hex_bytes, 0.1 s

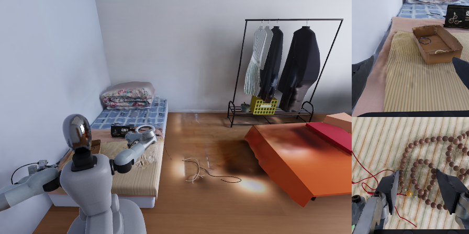R -490 1258 1545, -15 85 50, 96 0 29, 45. L -1009 1028 1075, -9 28 96, 100 2 9, 92. Camera 1275, 0 49 87, 100 0 0

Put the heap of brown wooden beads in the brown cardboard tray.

8417FE79B800800800FFF800800800800800800002
